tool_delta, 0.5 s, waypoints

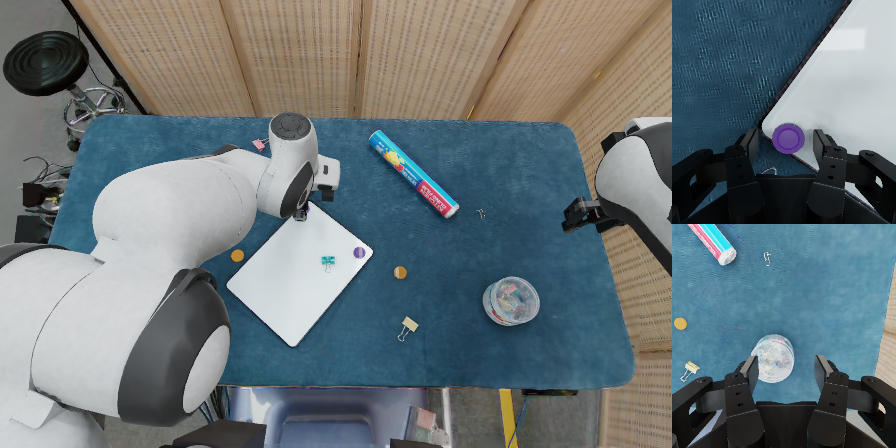R 432 570 225, 0 100 0, 100 0 2, 50. L -77 836 382, -1 100 0, -7 0 -100, 50. Camera 861, 1 93 37, 100 -1 0

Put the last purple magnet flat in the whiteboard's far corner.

R500500500500500500501 L500501502500500500501
